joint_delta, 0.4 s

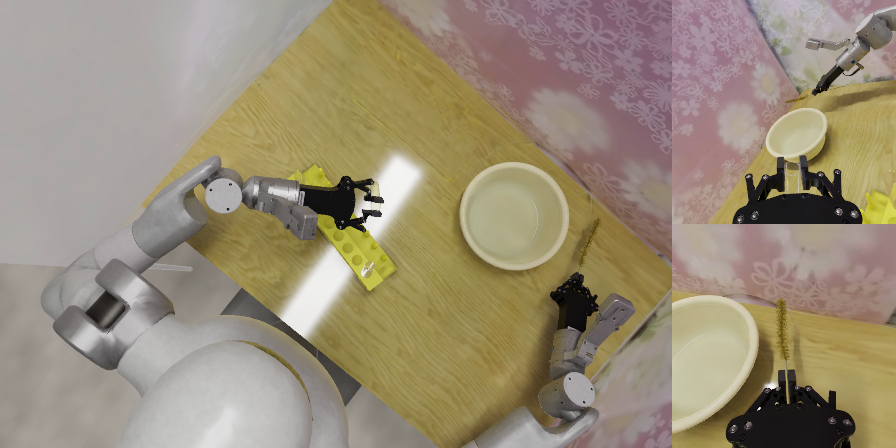R joints -4 25 15 -95 13 36 30, 516 -363 110, 83 22 -51, 22 -97 -5, 3. L joints 15 30 5 -131 -4 12 -43, 358 43 276, 54 -82 -18, -81 -44 -39, 17. Camera 216 13 1214, 8 7 -99, 62 -79 0

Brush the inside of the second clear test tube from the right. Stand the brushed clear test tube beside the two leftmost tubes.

R535481475581459448484497 L620500345467344554442483
